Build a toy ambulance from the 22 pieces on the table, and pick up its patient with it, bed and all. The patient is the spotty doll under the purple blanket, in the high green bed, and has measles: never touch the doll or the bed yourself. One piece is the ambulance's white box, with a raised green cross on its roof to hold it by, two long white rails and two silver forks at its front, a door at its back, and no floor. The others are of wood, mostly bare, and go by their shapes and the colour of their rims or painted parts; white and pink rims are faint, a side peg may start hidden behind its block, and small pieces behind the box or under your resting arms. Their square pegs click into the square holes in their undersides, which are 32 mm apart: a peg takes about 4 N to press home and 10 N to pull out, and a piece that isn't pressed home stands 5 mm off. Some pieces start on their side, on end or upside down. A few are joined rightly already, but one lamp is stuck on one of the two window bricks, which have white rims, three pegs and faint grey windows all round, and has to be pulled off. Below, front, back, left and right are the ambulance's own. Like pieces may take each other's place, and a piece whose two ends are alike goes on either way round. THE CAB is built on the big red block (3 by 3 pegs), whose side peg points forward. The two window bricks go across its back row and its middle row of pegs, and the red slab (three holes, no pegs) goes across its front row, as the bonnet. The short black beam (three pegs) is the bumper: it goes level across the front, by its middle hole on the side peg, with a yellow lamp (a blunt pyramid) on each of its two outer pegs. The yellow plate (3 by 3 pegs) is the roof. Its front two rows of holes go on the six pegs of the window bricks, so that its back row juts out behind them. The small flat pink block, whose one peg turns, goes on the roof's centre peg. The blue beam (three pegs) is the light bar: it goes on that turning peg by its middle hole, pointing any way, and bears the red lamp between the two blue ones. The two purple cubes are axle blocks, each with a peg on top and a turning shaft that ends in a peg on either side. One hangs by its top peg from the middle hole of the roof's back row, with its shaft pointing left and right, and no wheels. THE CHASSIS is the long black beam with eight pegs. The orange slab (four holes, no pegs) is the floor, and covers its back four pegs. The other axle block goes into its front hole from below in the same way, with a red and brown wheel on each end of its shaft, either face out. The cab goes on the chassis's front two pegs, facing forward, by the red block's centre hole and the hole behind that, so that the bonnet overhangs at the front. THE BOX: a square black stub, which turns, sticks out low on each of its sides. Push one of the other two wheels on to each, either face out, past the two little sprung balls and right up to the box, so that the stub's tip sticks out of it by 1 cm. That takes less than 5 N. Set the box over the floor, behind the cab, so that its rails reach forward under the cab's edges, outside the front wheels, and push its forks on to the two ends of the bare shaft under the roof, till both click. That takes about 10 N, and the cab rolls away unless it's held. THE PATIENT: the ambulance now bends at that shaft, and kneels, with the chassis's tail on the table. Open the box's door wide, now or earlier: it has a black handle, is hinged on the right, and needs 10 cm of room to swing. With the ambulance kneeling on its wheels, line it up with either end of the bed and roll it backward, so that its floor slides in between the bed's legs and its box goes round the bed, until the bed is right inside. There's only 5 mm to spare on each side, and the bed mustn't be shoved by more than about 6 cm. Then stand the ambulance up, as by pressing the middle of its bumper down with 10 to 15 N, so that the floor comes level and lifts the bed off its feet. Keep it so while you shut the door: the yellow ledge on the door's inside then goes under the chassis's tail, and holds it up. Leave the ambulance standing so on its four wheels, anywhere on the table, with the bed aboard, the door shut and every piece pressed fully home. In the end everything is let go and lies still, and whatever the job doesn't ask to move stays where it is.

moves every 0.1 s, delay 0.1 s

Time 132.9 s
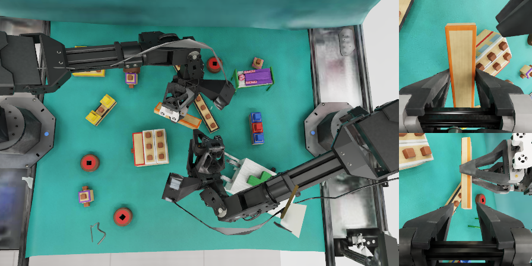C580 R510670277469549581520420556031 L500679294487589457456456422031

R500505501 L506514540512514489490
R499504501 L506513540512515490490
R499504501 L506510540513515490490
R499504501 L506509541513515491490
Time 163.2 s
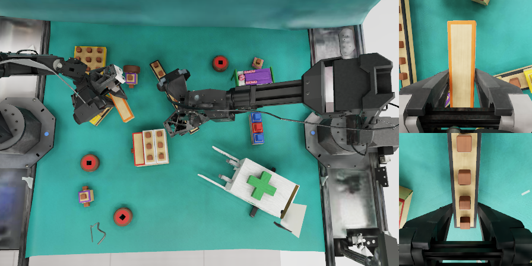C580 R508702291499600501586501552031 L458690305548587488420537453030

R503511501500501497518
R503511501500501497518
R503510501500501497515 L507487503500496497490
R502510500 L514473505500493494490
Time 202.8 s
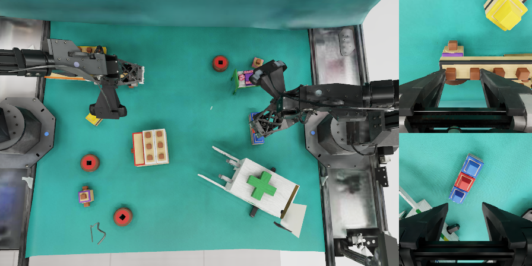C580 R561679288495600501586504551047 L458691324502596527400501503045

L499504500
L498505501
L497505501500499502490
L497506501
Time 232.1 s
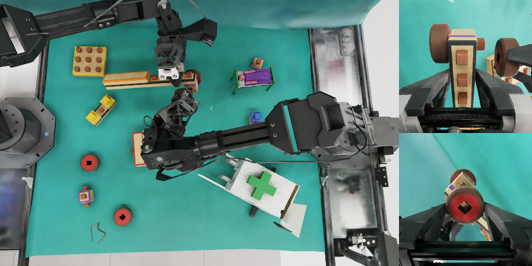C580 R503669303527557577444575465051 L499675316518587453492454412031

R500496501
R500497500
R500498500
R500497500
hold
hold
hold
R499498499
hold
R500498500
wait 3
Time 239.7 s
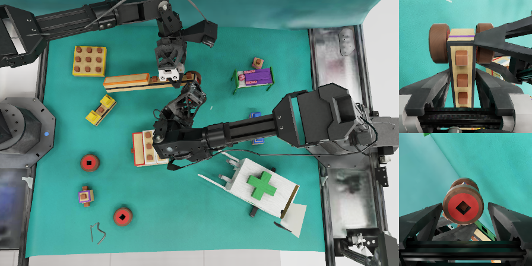C580 R507675310526556578445575464065 L499675315517586453492453412031

R500500503 L499498504
R497501497 L499499504
R495502491500500499500 L499499503
R491496483 L500499502
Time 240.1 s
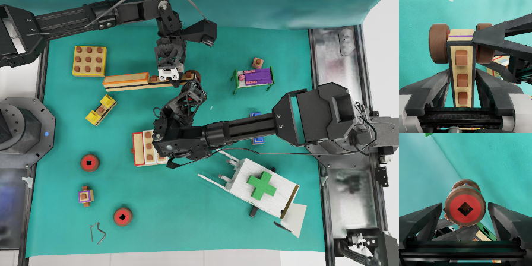C580 R508676311528556578444576466065 L499675316517587453492453412031

R489490474 L500499502
R486485466499496500500 L500499502
R486484460499495500500 L501499502
R487484456499496503500 L500501502
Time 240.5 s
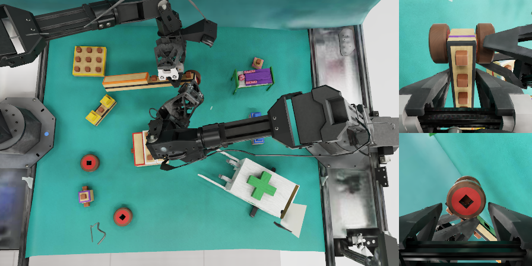C580 R505671306529556578444576466065 L499675316517587453492454412031

R488485455499497505500
R495487454497498511500
R501489452495499516500
R505491450493500520500
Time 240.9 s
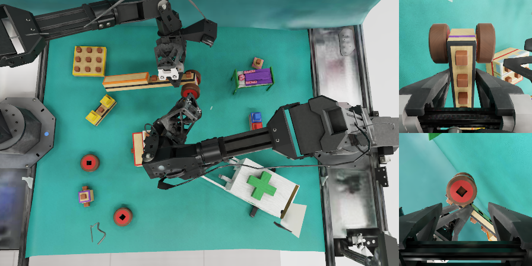C580 R504669295525560576436569467065 L499675316518587453492454412031

R509493450492502522500
R512496450492503521500
R513497451491503521500
R516498451490504520500
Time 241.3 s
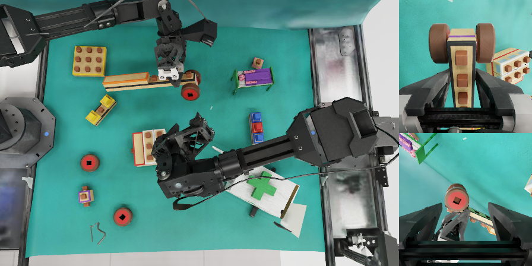C580 R507668284516569570420551468065 L499675316518587453492454412031

R518498450489505519500
R520499451488507518500
R522500451488507517500
R523499453488508516500
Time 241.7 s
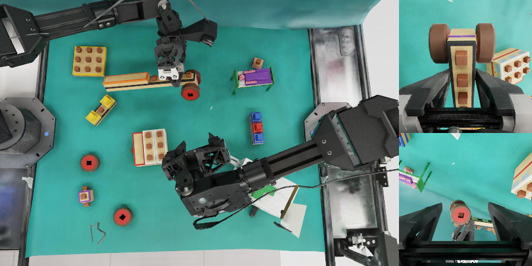C580 R515669271506580559406525475065 L499675316518587453492454412031

R525500454488509515500
R525500457488509514500
R525500459488508513500
R517500470491504508500 L500495500501499499490
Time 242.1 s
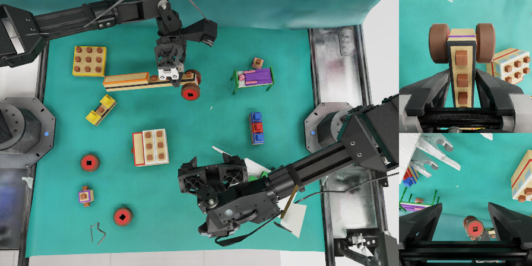C580 R522670260500587549401506488065 L499675316518587453492454412031

R508498481495500504500 L500491501501499498490
R503499487498498501500 L504495500504504497490
R502499489 L508502500506510496490
R502499488499498501500 L510506499508515495490
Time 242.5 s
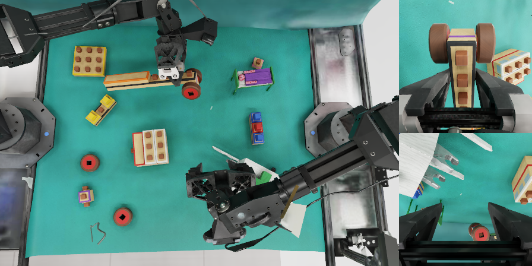C580 R524670258499589546401504490065 L500674317519588456488457410031

R502498488498498501500 L510510495509517496490
R502498488498497501500 L509513493510519497490
R502498490499497501500 L509513494510519496490
R501498493 L508514494510519496490
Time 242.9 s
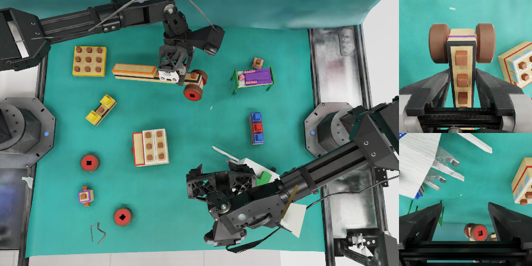C580 R524670257498589545401503489065 L503675317517591462470468410031

R501499496 L508514495509519497490
L509513495509519497490
L509512494509520498490
L510512495510519497490
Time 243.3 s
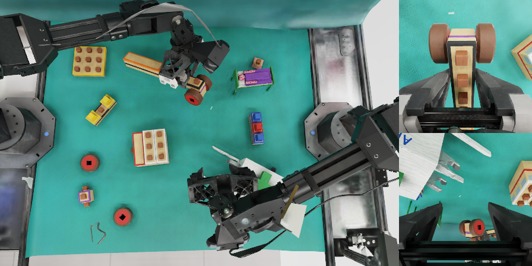C580 R525669255497589545401503487065 L506679316513594470447481418031

L510512494510520498490
L510511495509519498490
L510511495509519498490
L510511495509519498490
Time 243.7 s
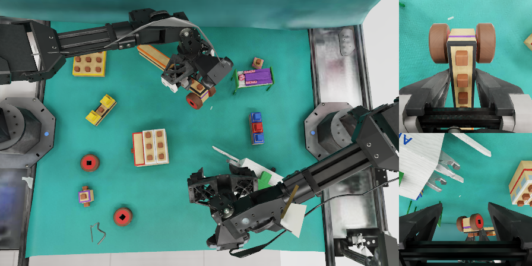C580 R525669255497589545401503487065 L509681315511597478429492430031

L510511495509519498490
L506517494507515499490
L503519494504511500490
L499521494503508502490
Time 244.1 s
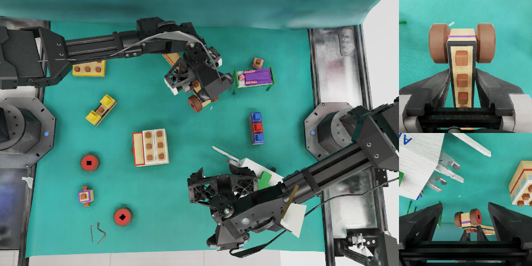C580 R525669255497589545401503487065 L512683315511598484418500443031

L496522494502506503490
L495519494502505503490
L496518494501504503490
L495517495501503503490
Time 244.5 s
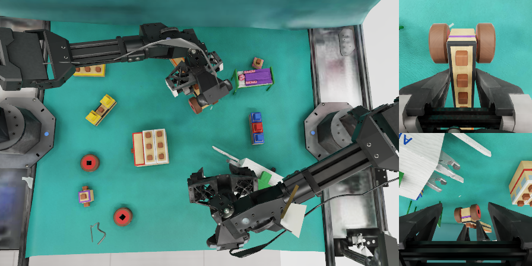C580 R525669255497589545401503487065 L513687314510598486415502448031

L495518495500503503490
L496516494500502503490
L495513496500502503490
L495511497500501503490
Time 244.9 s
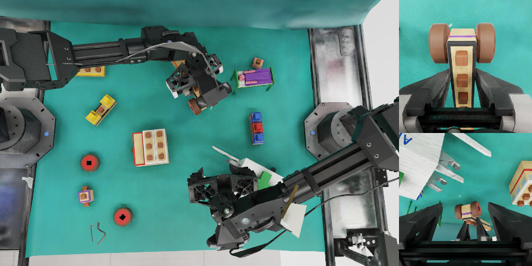C580 R525669255497589545401503487065 L513690314510599486414502448031

L495510496500501503490
L495509497
L495509497
L495509496
L495509496
L497507496
L499504498
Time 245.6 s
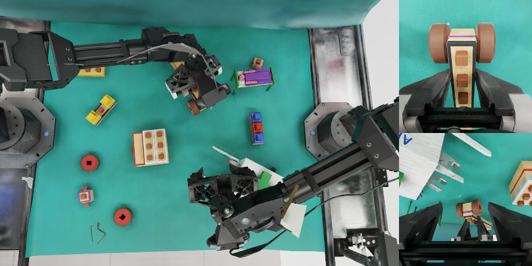C580 R525669255497589545401503487065 L512691314508599486414500449031

L499502497
L498502499
hold
hold
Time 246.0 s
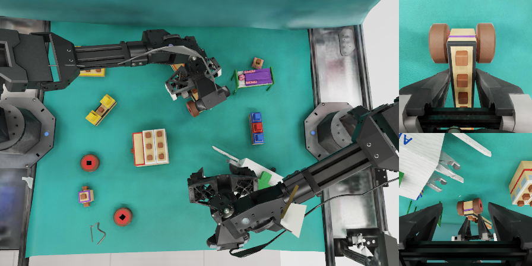C580 R525669255497589545401503487065 L511692313507599486414499449031

hold
L501502499501501500490
L501507498502501500490
L501508499
L500508500
L500505501
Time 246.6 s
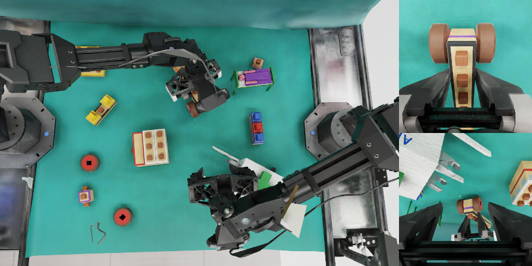C580 R525669255497589545401503487065 L512694313507599488413500450031

L500504501
L499502501500499500518
L499502501500499500518
L500500501500499500515
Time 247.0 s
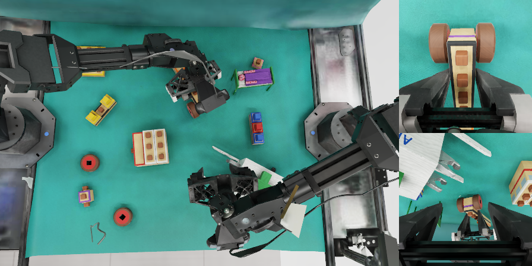C580 R525669255497589545401503487065 L512695313508599488413501450046

hold
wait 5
L503487503501500498500
L507473505502500495500
L506465505502500495500
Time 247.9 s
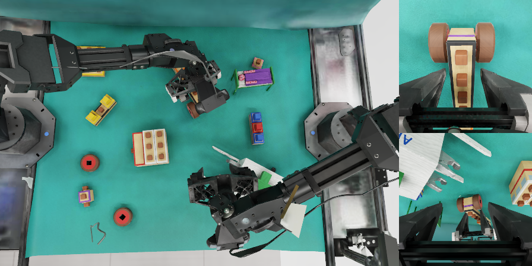C580 R525669255497589545401503487065 L511695313507599488414500450047

L506459505502500495500
L496461504501502497500
L489464502501505499500
L479469499502511499500
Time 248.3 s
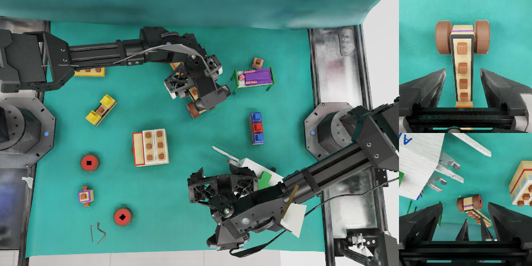C580 R525669255497589545401503487065 L511684313509599489412502452047

L470477496503516499500
L463483494504519498500
L460487492504520498500
L473491495503513498500
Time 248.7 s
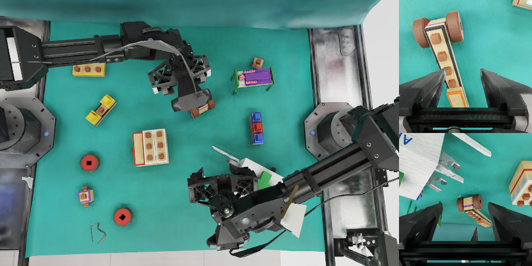C580 R525669255497589545401503487065 L499679311506599491404504472047

L472493495503513498500
L466496493503516499500
L472496494503513499500
L470498494503513499500
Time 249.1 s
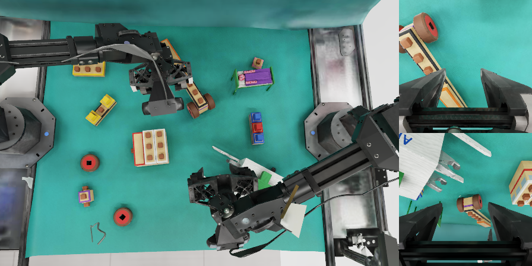C580 R525669255497589545401503487065 L490678310506600493401505487047

L465500492503516500500
L470500492502514500500
L468502491502514500500
L464504490502516500500
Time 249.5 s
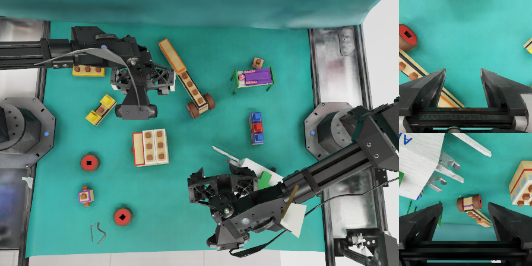C580 R525669255497589545401503487065 L479678308505600495400506503047

L468504491502515501500
L467505490502515501500
L463508489502516501500
L467508491502515501500
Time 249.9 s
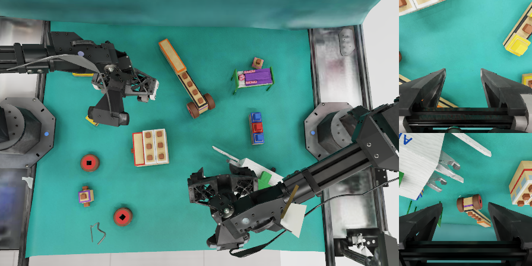C580 R525669255497589545401503487065 L466679305505600497403505523047

L465510490502515502500
L462511490502516502500
L465512490501515502500
L464514490501516502500
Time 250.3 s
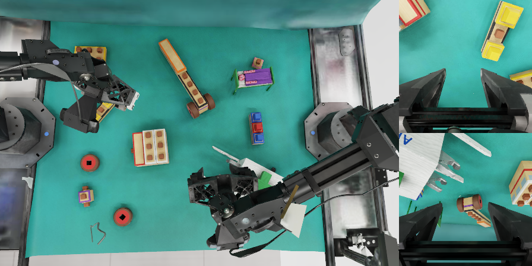C580 R525669255497589545401503487065 L454681302504600499409504540047

L464516490501515503500
L466516491501514503500
L473519492501511503500
L480520494500508502500
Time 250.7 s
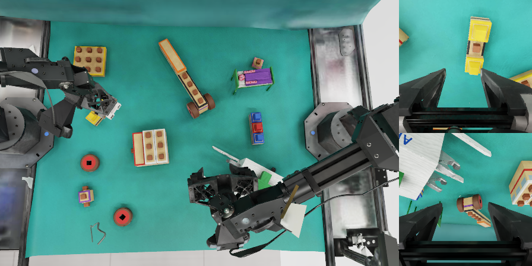C580 R525669255497589545401503487065 L444685300503600500416503554047

L485520495500506503500
L488517496500505503500
L489515497500505503500
L489515496499504503500
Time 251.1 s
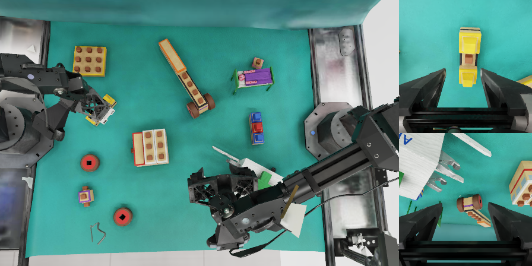C580 R525669255497589545401503487065 L441689299503600500418503557047

L490514496499504503500
L492514497499503503500
L494514498499501503500
L495513498499501504500
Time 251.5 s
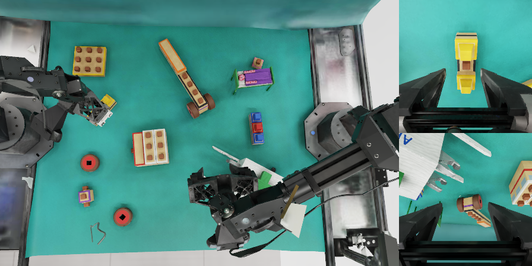C580 R525669255497589545401503487065 L440692299504600500420503560047

L494511498499501504500
L494508499499501503500
L493508499499501504500
L494506498499501503500
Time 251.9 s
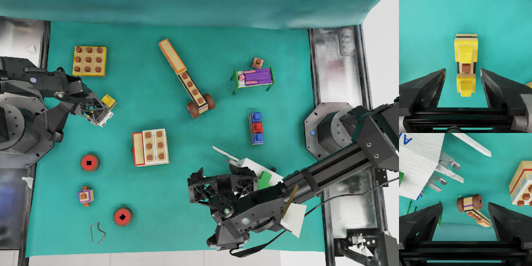C580 R525669255497589545401503487065 L440693299504600500420503560047

L494506498499501503500
L494507498499501503500
L494506498499501503500
L496505499
L497504500
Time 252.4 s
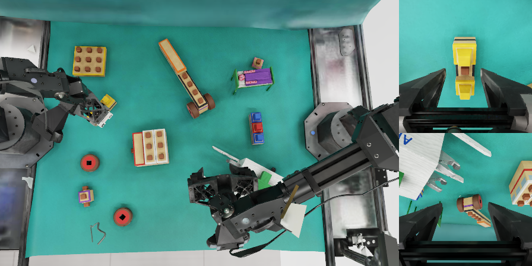C580 R525669255497589545401503487065 L439694298502600500420502561047

L499502500
hold
hold
hold
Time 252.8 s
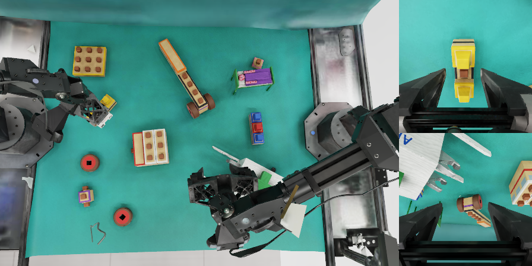C580 R525669255497589545401503487065 L438694298501600499421501561047

R501496501497505503500 L500508500500499501500
R503492500494509506500 L500516500
R505488502492514509500 L500519500
R506486504491516510500 L499519500
R506485505490517510500 L498516500
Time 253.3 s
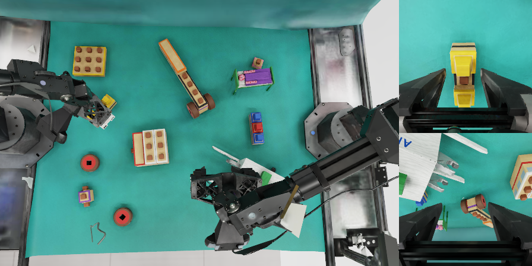C580 R526666255494592539400494499065 L439699298500600499421501561047

R507485504489517510500 L498513500
R507486503489517510500 L499510500
R507487503489518509500 L499508500
R507487503489518509500 L499504500
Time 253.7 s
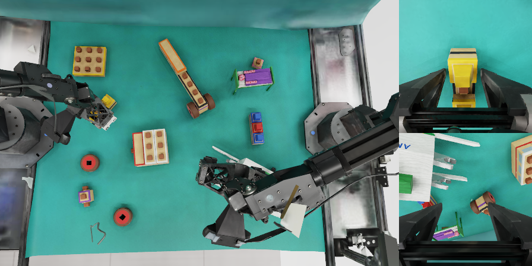C580 R528660256489596527405482524065 L439704298500600499421501561047

R507487503488518509500 L499502499
R507486502488517509500
R507487502488517508500
R508488502488518507500 L497501500
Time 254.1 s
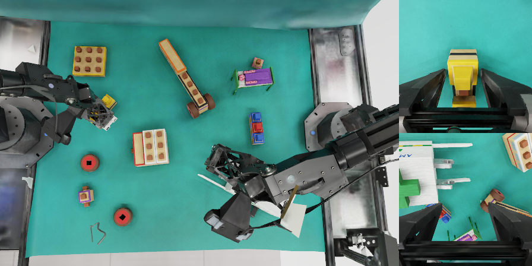C580 R531654257482597516415476547065 L439704298500600499421501561047

R507489502488518507500
R507489502488518507500 L499500500500499500460
R507489502488518507500 L499500500500499500460
R507489502487518507500 L500500500500499500466
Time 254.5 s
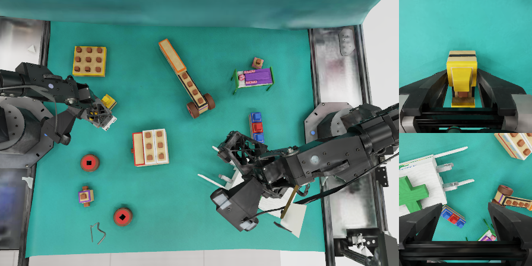C580 R534649257475597507430477568065 L438705298500600499420501560031

R507489501487517506500 L501499500500500500471
R507489502487517506500 L500499500500500500471
R507490501486517505500 L499500500500500500471
R507491501486517505500
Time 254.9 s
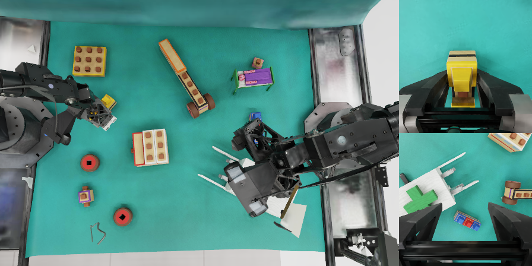C580 R537644258469595498445483582065 L438705298500600499420500560031

R507491501486518505500
R506492501487516505500 L506486500501501499490
R506493500487515504500 L512474501501501497490
R502497500492509502500 L525467501502504495490
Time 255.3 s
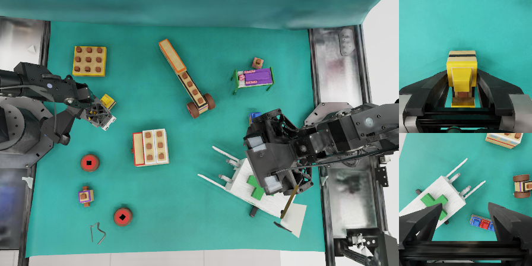C580 R540638259459591489466496594065 L438701298500600499420500560031

R499503500496504499500 L534467499502507494490
R497505499 L528476498502507495490
R496506499 L532478496501507495490
R497506499 L537478494502509494490
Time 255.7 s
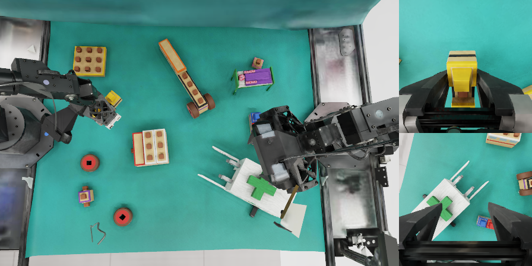C580 R541637259458590487469500595065 L446694298504600500423503563031

R496506499 L540478493502510494490
R496506500 L539477490501510494490
R497504499 L539475489501510494490
R499502500 L541474488501510494490
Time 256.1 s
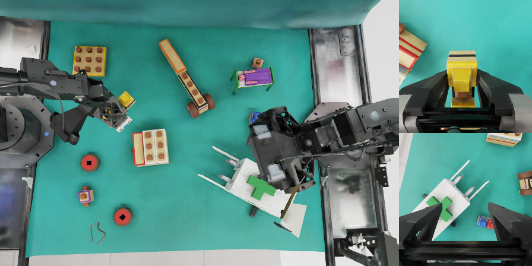C580 R540638259459590487470500595065 L458686295510599501430506571031

L540474485501511494490
L539472484502510493490
L539471482502510493490
L538470480501511493490
